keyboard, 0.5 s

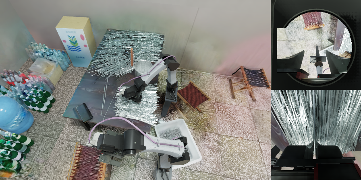R 16 1059 611, -22 97 6, 21 -2 98, 2. L -98 788 176, -47 87 12, 22 -2 98, 87. Camera 1594, 0 82 57, 100 0 0

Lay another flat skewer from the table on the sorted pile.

R> s1 x2
